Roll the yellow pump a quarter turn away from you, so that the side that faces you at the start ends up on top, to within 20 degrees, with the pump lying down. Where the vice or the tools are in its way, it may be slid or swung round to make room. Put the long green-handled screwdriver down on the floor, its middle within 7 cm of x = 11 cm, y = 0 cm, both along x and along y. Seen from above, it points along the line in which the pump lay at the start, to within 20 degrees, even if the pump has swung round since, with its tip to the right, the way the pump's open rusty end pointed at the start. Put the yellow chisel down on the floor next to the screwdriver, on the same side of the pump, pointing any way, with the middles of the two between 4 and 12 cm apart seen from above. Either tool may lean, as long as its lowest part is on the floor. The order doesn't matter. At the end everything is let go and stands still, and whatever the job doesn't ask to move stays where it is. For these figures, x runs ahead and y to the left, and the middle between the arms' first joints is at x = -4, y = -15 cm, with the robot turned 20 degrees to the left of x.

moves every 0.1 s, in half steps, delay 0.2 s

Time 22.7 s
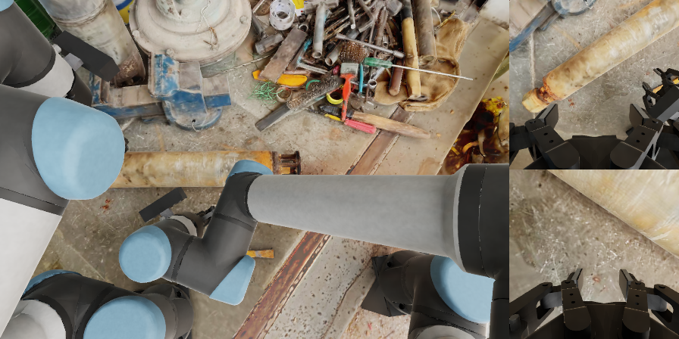C569 R465676287508592538590477538044 L431617310498600499584501445085

R473492528523554540500
R477494524520546534500
R483496518514536528500
R489498512510526519500
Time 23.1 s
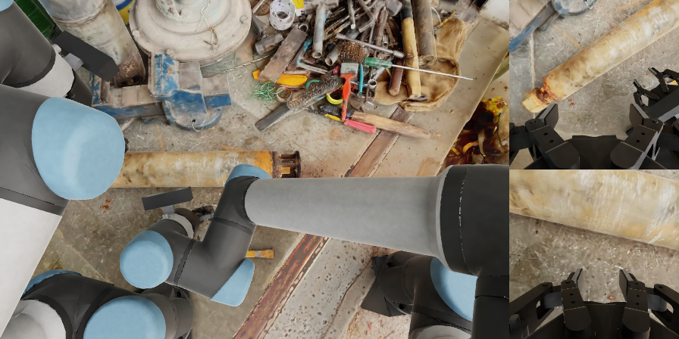C569 R461675291502589546599492512044 L431617310498600499584501445085

R494500506507516513500
R499504502503510506500
R501504498
R502506497
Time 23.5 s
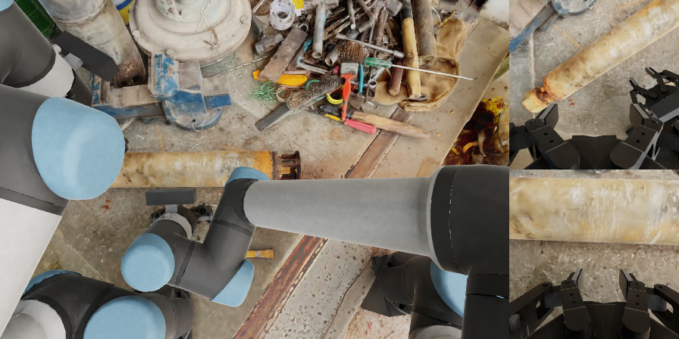C569 R459674293500587550600500501044 L431617310498600499584501445085

R502506497
R502506497
R502506497
R501504498
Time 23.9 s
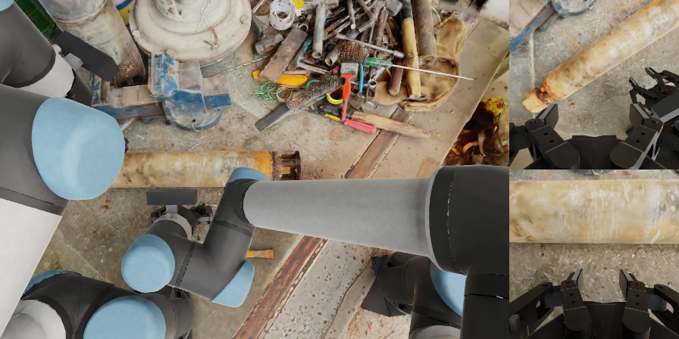C569 R459674293500587550600500500044 L431617310498600499584501445085

hold
hold
hold
hold
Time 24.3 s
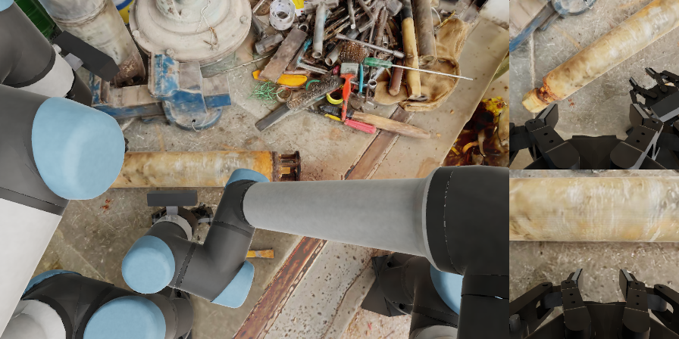C569 R459675292500587550600500500044 L431617310498600499584501445085

R500508509
R500516516
R500524525
R500530532
R501532535
R501526528
R501528531
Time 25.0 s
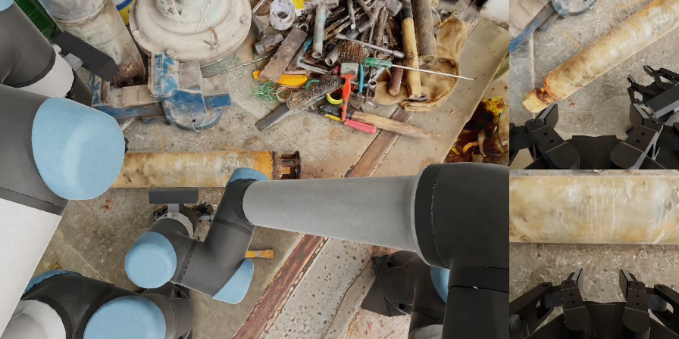C569 R459678295500587550600500500044 L431617310498600499584501445085

R501528531
R500532532500498500500
R501534535
R500534537
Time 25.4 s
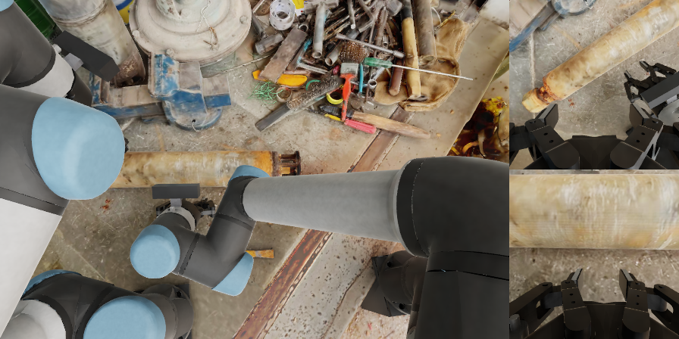C569 R459681298500587550600500500044 L431617310498600499584501445085

R501528531
R502524526
R501522523
R500518521
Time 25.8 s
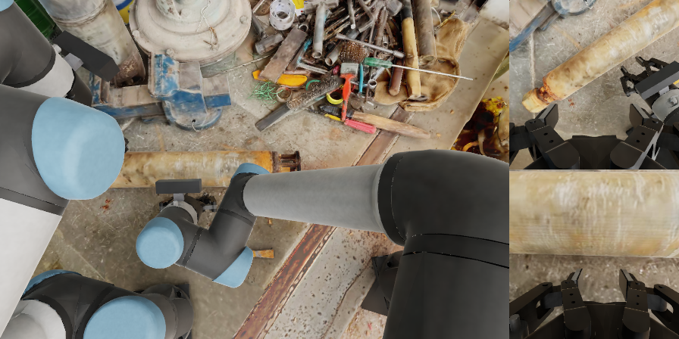C569 R459685302500587550600500501044 L431617310498600499584501445085

R500514521
R499506518
R500500516
R498492515
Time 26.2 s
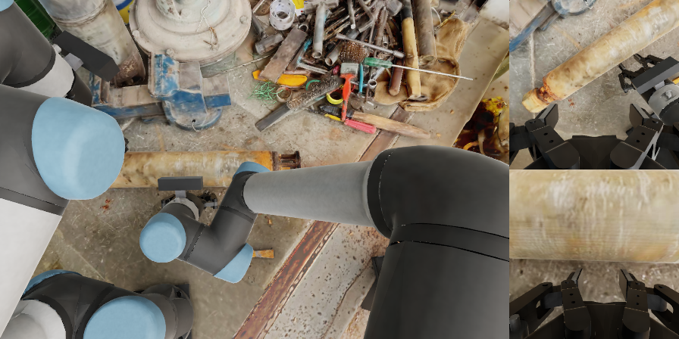C569 R460687304500587550600499501044 L431617310498600499584501445085

R498486515
R497480517503500502500
R496472519508500502500
R495466525515500502500
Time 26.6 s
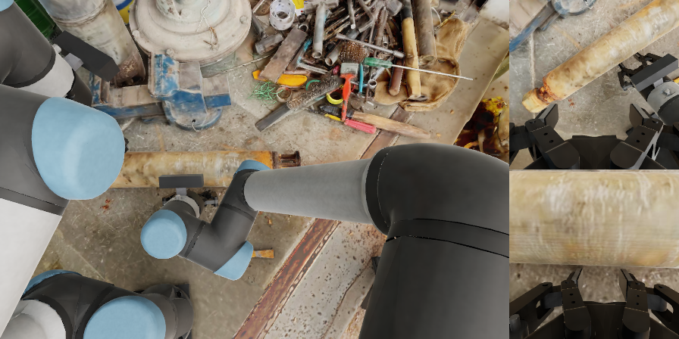C569 R460687305500587550600499501044 L431617310498600499584501445085

R495460529521500503500
R496456537526500503500
R495454541529500502500
R497462535524500502500
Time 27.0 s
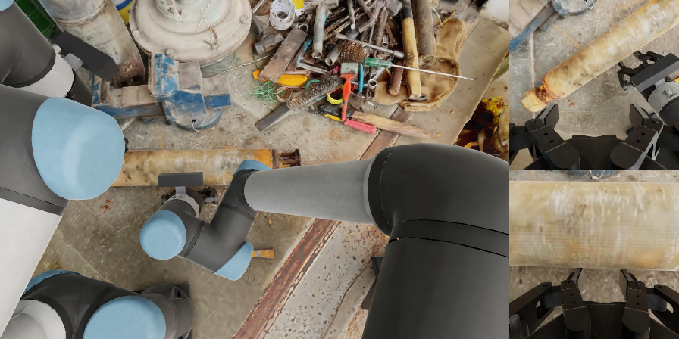C569 R460684308500584555600499502044 L431617310498600499584501445085

R498466536524500502500
R497468537524502502500
R497470535522500501500
R497470537522502501500
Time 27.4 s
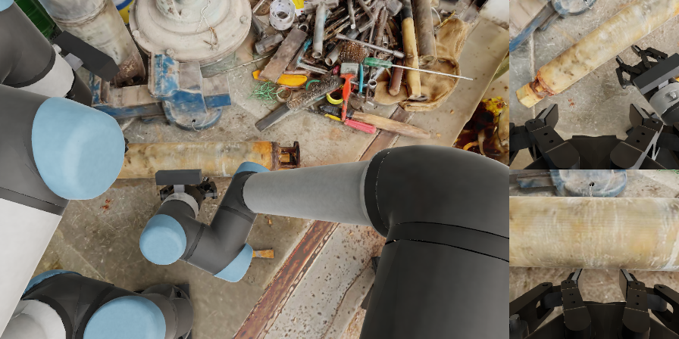C569 R460679312499577563600499502044 L431617310498600499584501445085

R497472542522500501500
R496474539520500502500
R497474542517500503500
R498474545512500502500
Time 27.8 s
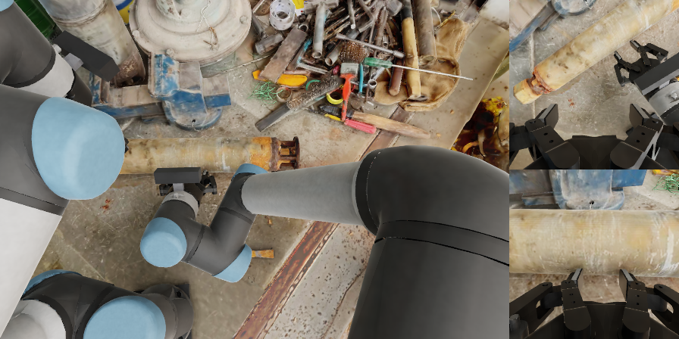C569 R460676316499571570600499502044 L431617310498600499584501445085

R499478543509502500500
R498478545506502501500
R498478545
R498480540
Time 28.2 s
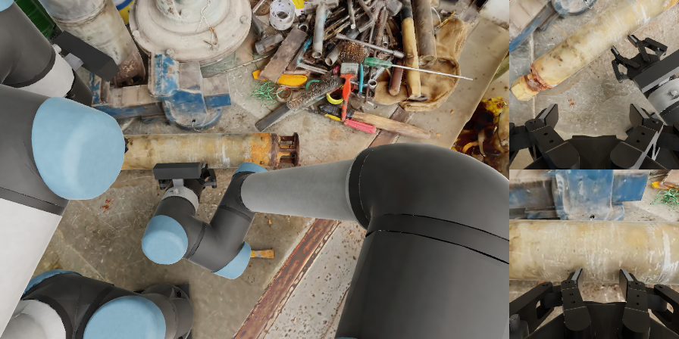C569 R459674321499568573600500502044 L431617310498600499584501445085

R499480543
R499480543
R497480542
R498480540
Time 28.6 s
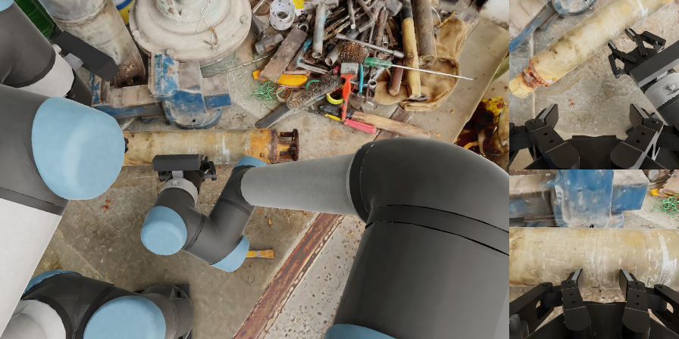C569 R459672325499567574600499501044 L431617310498600499584501445085

R498482536
R499484531
R498480520
R498474508
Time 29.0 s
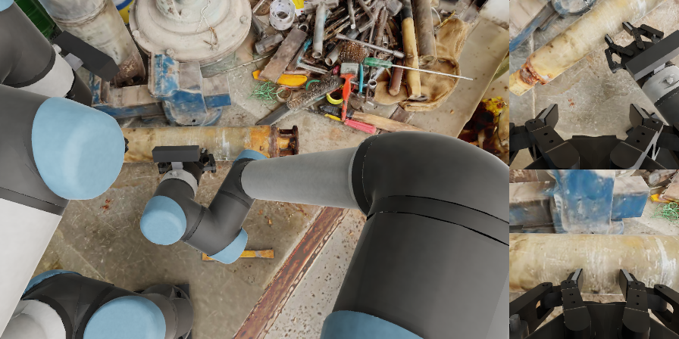C569 R459670329500567574600499501044 L431617310498600499584501445085

R499464502
R497456496
R499450493
R498446492
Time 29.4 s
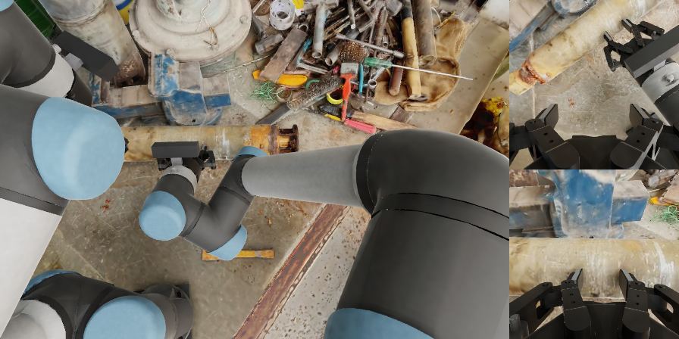C569 R459668330500567574600499501044 L431617310498600499584501445085

R497444489
R497442489
R498452492
R497464494
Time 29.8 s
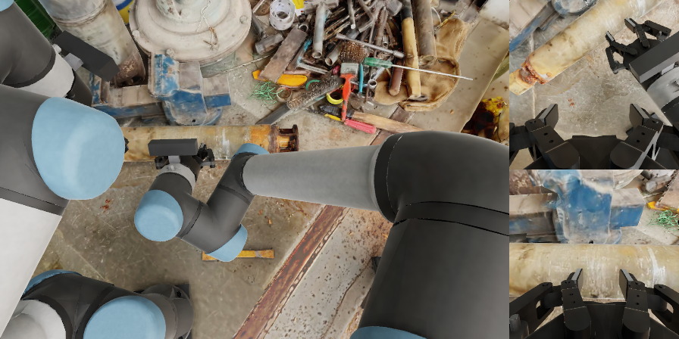C569 R460663328500567574600499501044 L431617310498600499584501445085

R497474496
R497482498
R497486501
R497488501
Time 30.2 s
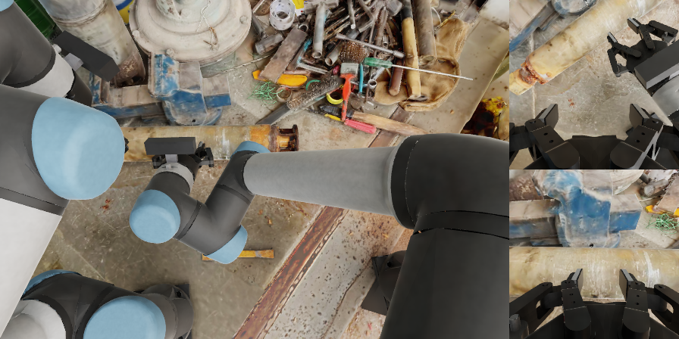C569 R460660327500567574600499501044 L431617310498600499584501445085

R496490503
R497492501
R499496502
hold
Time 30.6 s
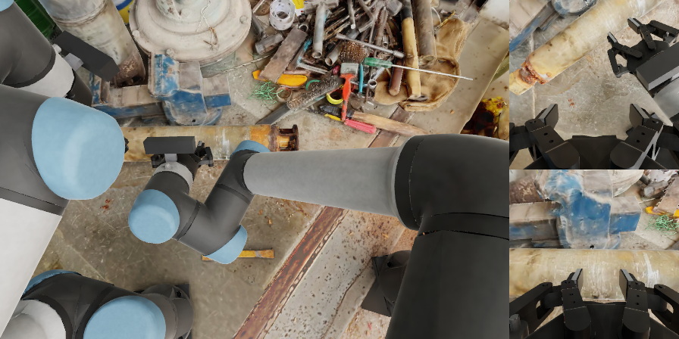C569 R459659328499567574600500501044 L431617310498600499584501445085

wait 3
R505502507
R516504532495508502500
R536508566491518504500
R565512609483530506500
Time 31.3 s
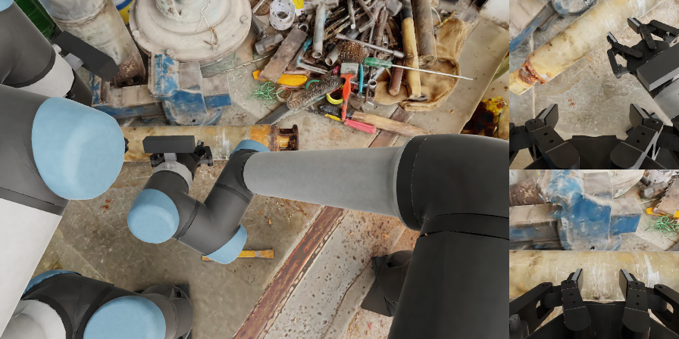C569 R459658328499567574600500501044 L431617310498600499584501445085

R596512652477544512500
R634514687471556516500
R672512713465570522500
R644510669472556517500
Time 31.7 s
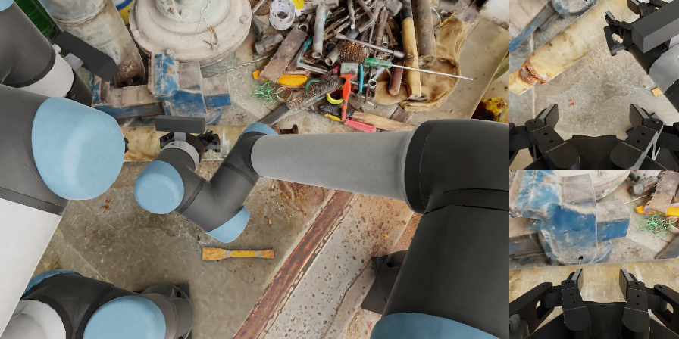C569 R467660342507572569599503487044 L431617310498600499584501445085

R676508678469566522500
R709504680468574525500
R673502642474562522500
R710500649472574526500
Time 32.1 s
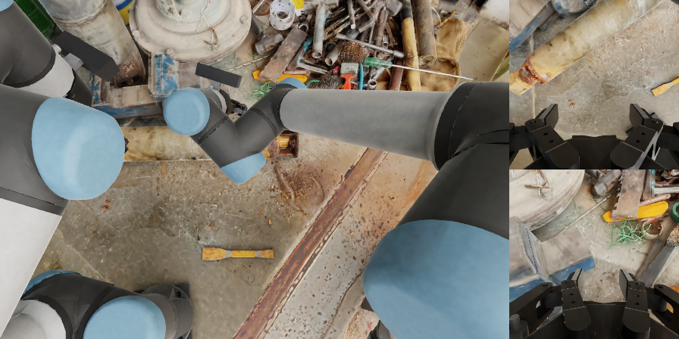C569 R487661365517581555592508461044 L431617310498600499584501445085

R744494645469584531500
R703494613475568525500
R739490610472578530500
R763484599472586535500
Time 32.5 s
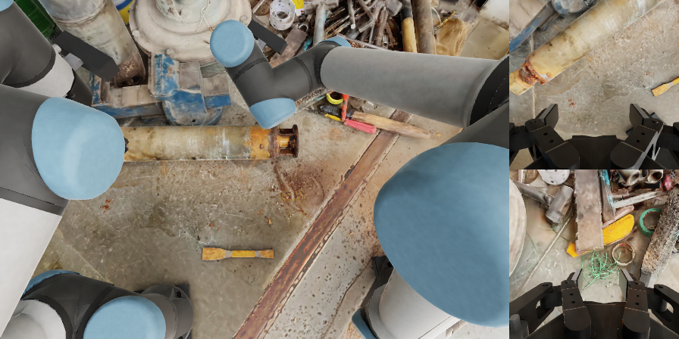C569 R513661383522589539574510433044 L431617310498600499584501445085

R713486573478570527500
R737478564478580531500
R749472550479584534500
R698476535483568527500
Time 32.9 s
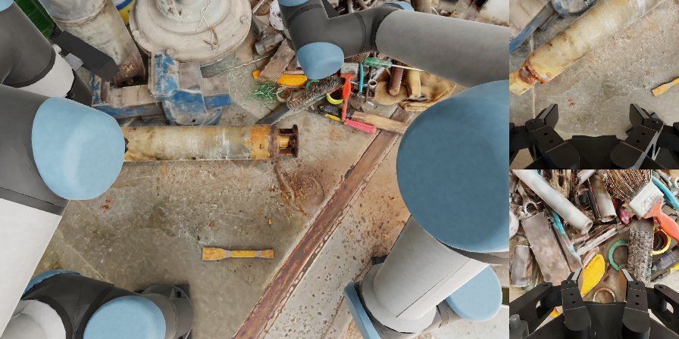C569 R540659394521595522548510413044 L431617310498600499584501445085

R713472525483574530500
R711470512483574530500
R713466504485576531500
R702466496486572529500
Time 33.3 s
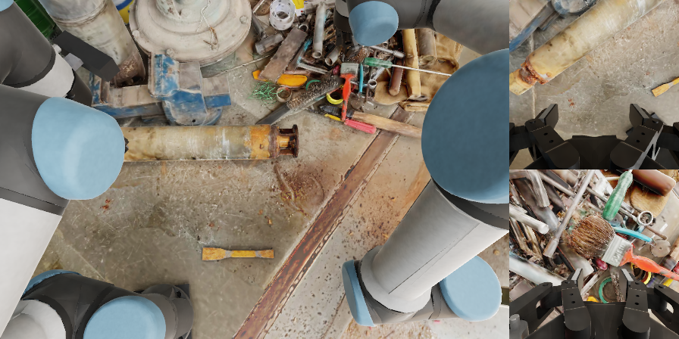C569 R567656399514599509518507402044 L431617310498600499584501445085

R671468490490562526500
R628474489491548520500
R583482491495532513500
R547488494498518508500
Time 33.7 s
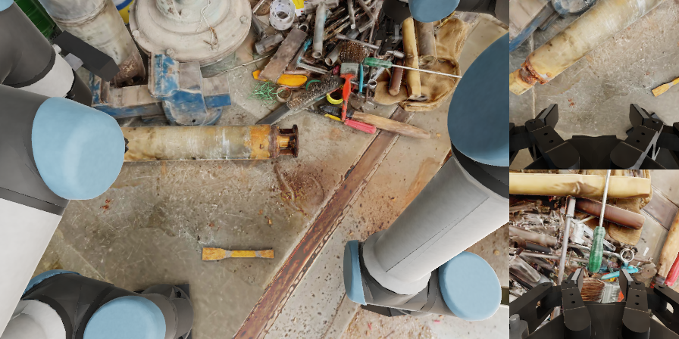C569 R590652398503600501489502401044 L431617310498600499584501445085

R524494498498510503500
R512496500
R505498498
hold
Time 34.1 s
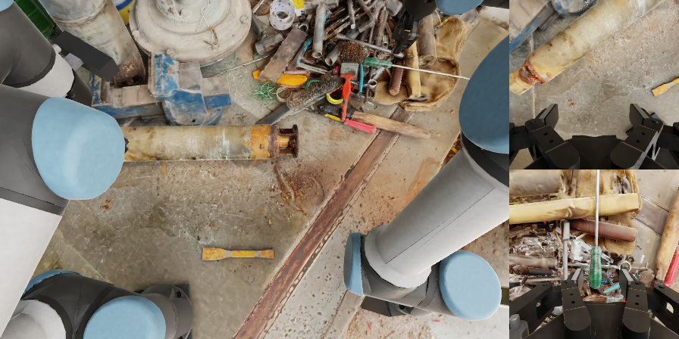C569 R595651398501600500481500402044 L431617310498600499584501445085

hold
hold
hold
hold
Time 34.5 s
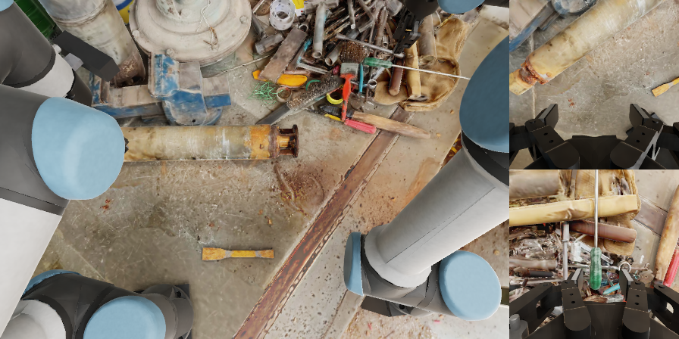C569 R595651397500600500480500402044 L431617310498600499584501445085

hold
R498512503
R497524505
R494536506
R493546508
R492548507
R490550506499498502494
R491550504499498502494
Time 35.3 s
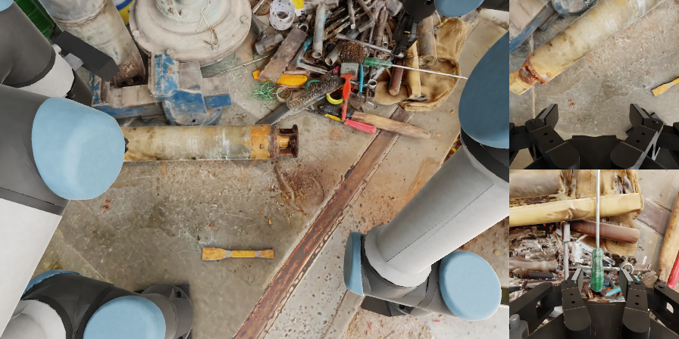C569 R595654399500600500480500402044 L431617310498600499584501445085

R492550502499498502494
R492548502
R492546502
R492542502
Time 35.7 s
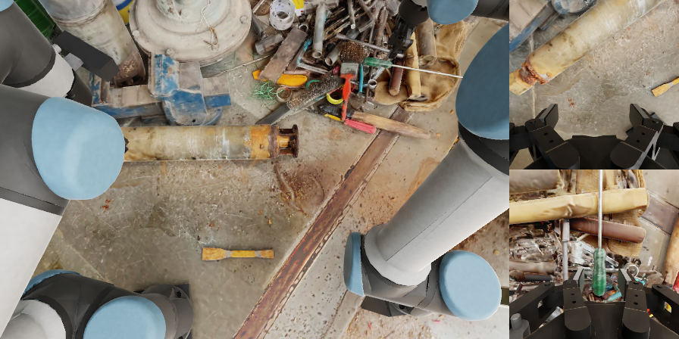C569 R595659399500600500480500402038 L431617310498600499584501445085

R493538501
R494534499
R494532499
R495530497
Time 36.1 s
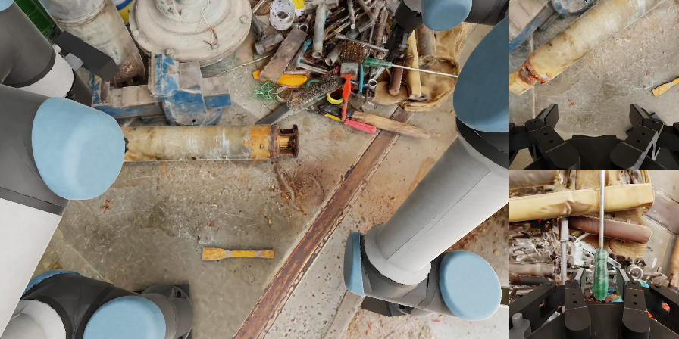C569 R595663400500600501481500402038 L431617310498600499584501445085

R495530497
R495528497
R495528497
R495526497
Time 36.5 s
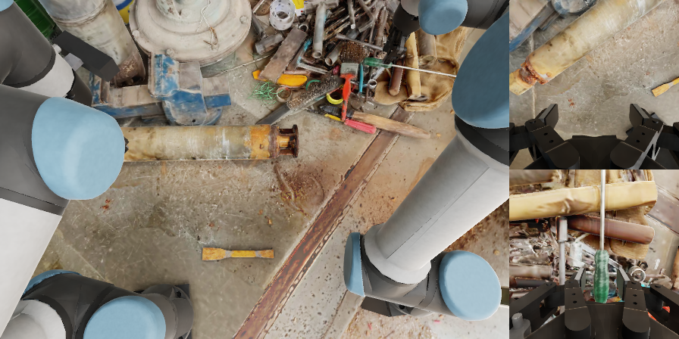C569 R595665400500600501481500402038 L431617310498600499584501445085

R495524497
R495522497
R495520497
R495520497
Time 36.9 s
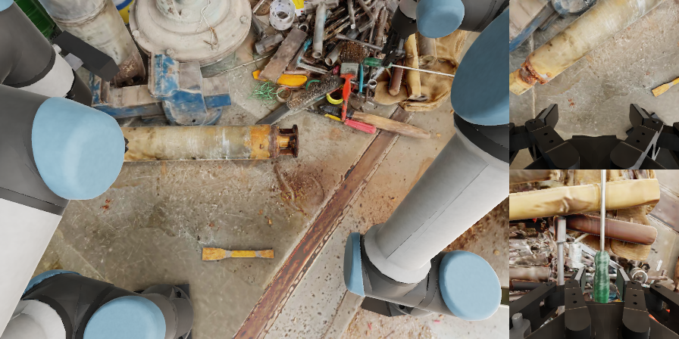C569 R595667400500600501481500402038 L431617310498600499584501445085

R495520497
R495518497
R495518497
R495518497
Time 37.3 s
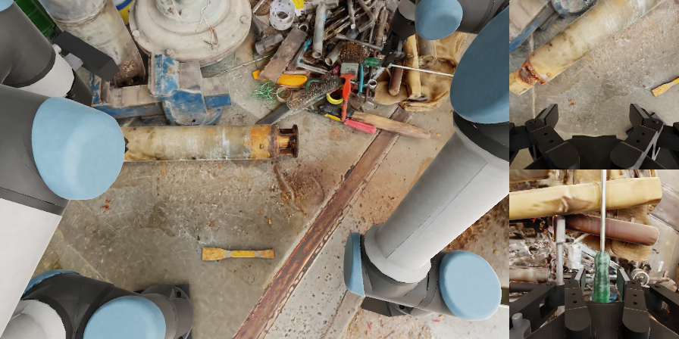C569 R595668400500600501481500402038 L431617310498600499584501445085

R495518497
R495518497
R495518497
R493518496
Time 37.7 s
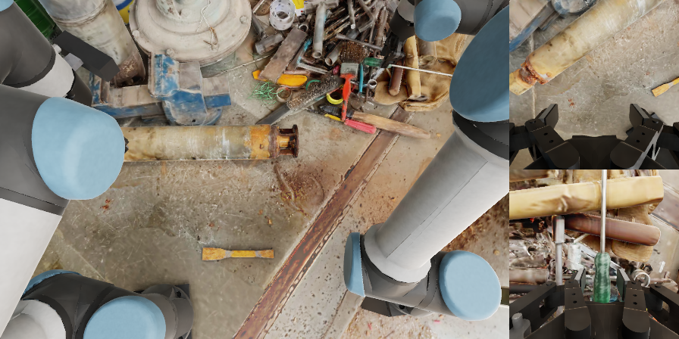C569 R595669400500600501481500402038 L431617310498600499584501445085

R493518496
R493516496
R495514497
R495512497
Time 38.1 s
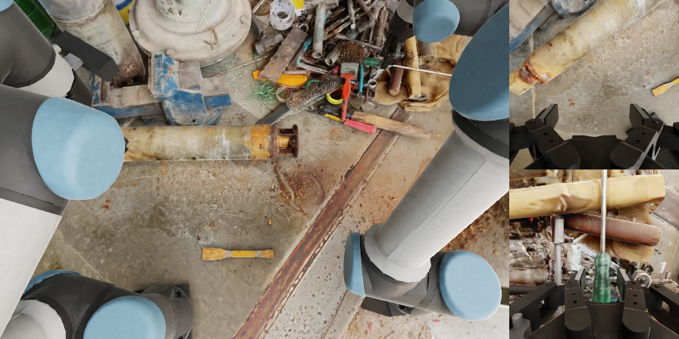C569 R594670400500600501481500402038 L431617310498600499584501445085

R495512497
R495510497
R497508498
R498504499
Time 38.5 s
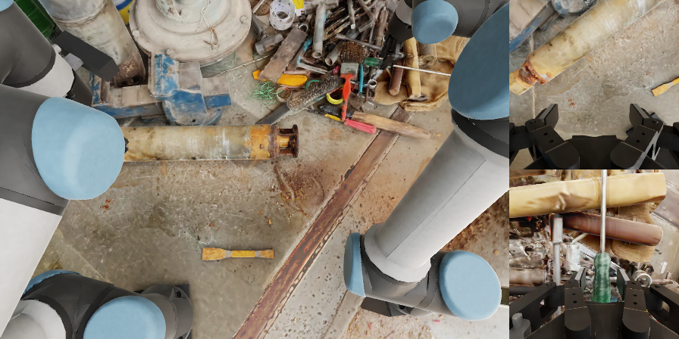C569 R594671400500600500481500402038 L431617310498600499584501445085

hold
hold
hold
hold
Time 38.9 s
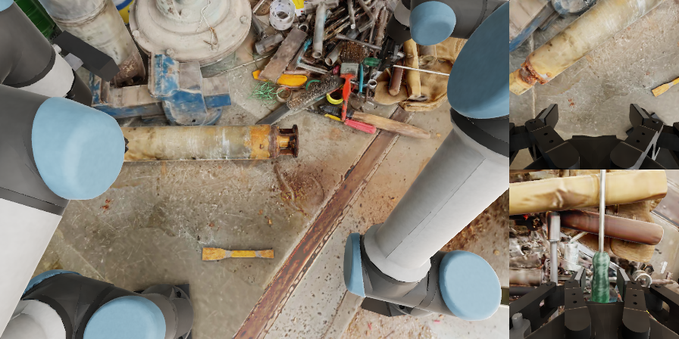C569 R594672400500600500481500402038 L431617310498600499584501445085

R502498501500500500462
R502498501500500500462
R500498500500500500462
hold
R502498501501500498470
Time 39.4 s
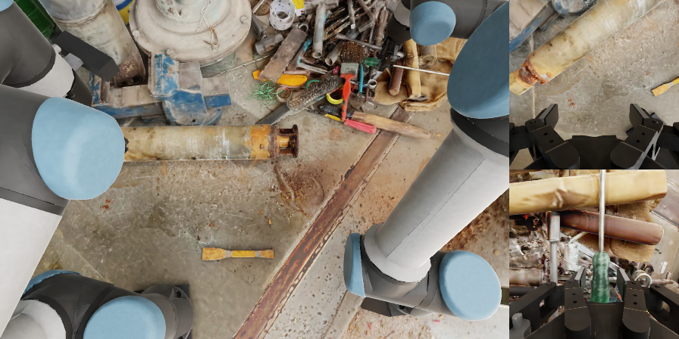C569 R594672400500600500481500402030 L431617310498600499584501445085

R502498501501500498478
R502498501501500498478
R500498500500500500478
hold
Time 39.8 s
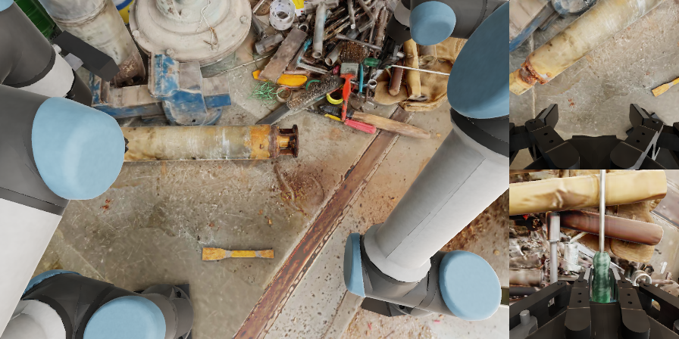C569 R594672400500600500481500402022 L431617310498600499584501445085

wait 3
R500486500
R500474500
R500464500
R500456500
R502452501
R501462503
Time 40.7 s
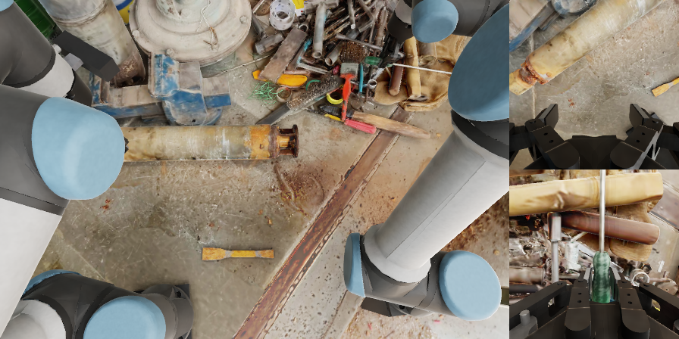C569 R594669399500600499481499402022 L431617310498600499584501445085

R501460503
R501460503
R502456501
R500452500
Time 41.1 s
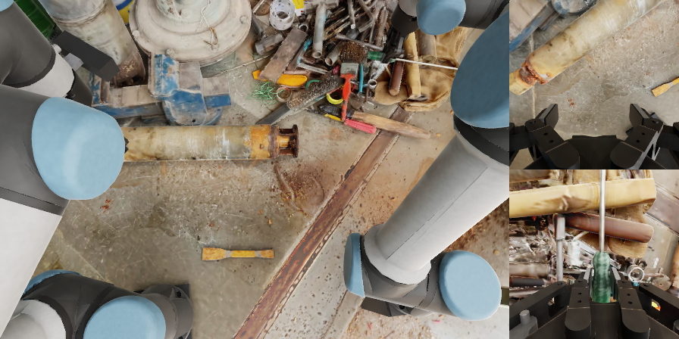C569 R594664400500600499481499402022 L431617310498600499584501445085

R500450500
R500460500
R502472501
R502484501
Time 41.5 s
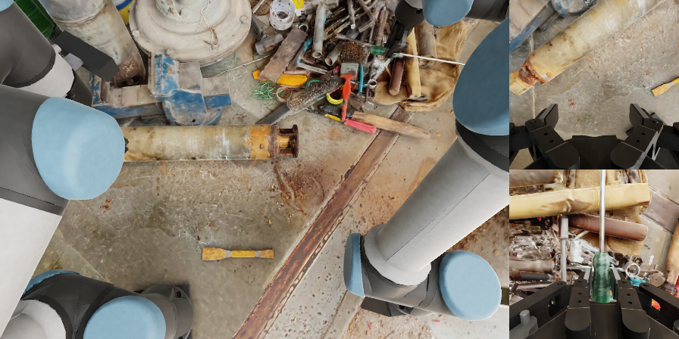C569 R594658400500600499481499402022 L431617310498600499584501445085

R502490501
R502494501
R502496501
hold
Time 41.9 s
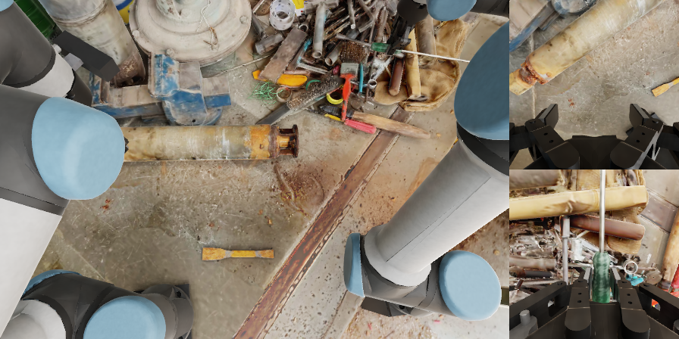C569 R594657400500600499481499402022 L431617310498600499584501445085

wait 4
R487502499
R450504495
R396506485500498500490
R329508471500496500490
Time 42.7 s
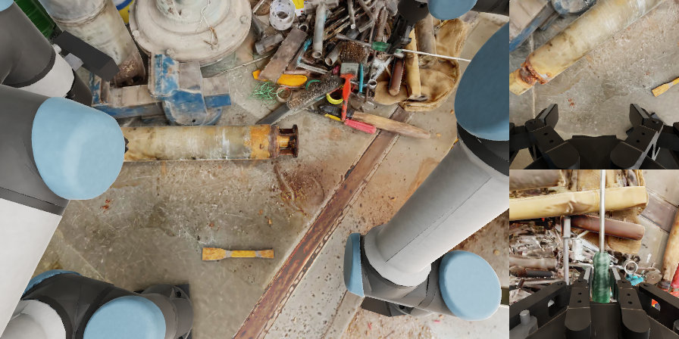C569 R593656400500600500481500402022 L431617310498600499584501445085

R259510448500494500490
R294510451500494500490
R252512423498492499490
R216514390498490499490
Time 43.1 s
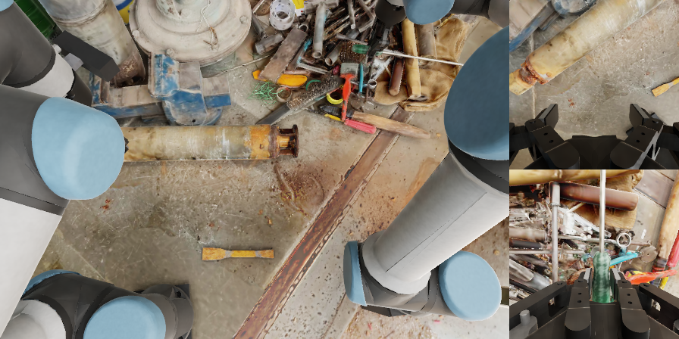C569 R572657396500600500483500401022 L431617310498600499584501445085

R265512403498492499490
R229514362499492497490
R300512391499494497490
R263514345499492497490
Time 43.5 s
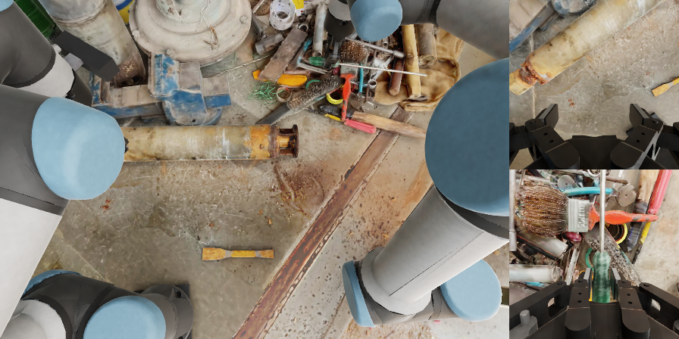C569 R542658386500600499486499401022 L431617310498600499584501445085

R322512376499494497490
R283514322499492497490
R336510358500494500490
R303514303501492498490
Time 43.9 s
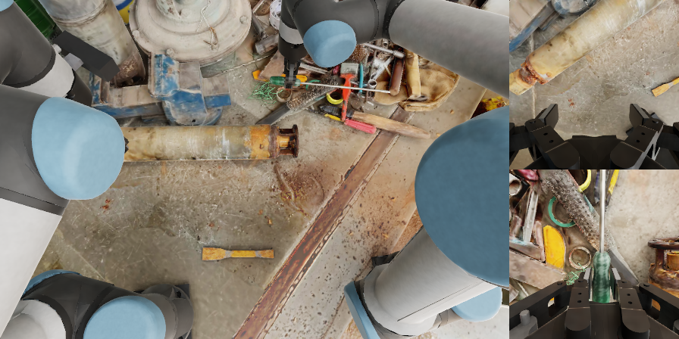C569 R517659370501600499489499401022 L431617310498600499584501445085

R354512343500492500490
R329514290501492498490
R373512333501494498490
R358514283499492497490
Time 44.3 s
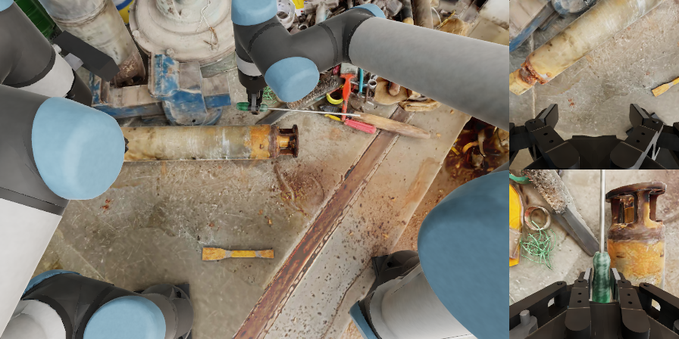C569 R496660350501600499492499400022 L431617310498600499584501445085

R357514246499490497490
R387512288499492497490
R395514265501492498490
R410514262501492498490
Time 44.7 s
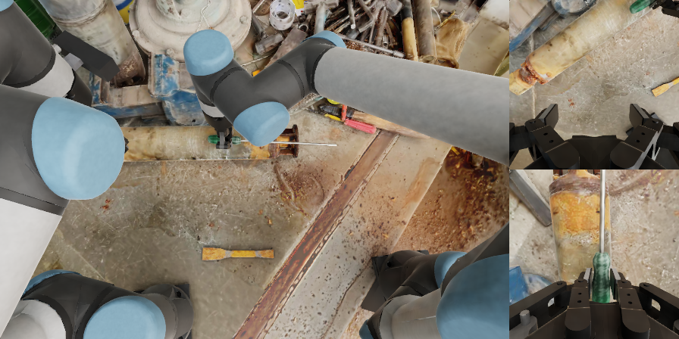C569 R478661324502600499495499400022 L431617310498600499584501445085

R424514263501492498490
R442512284501492498490
R461510332
R478508387
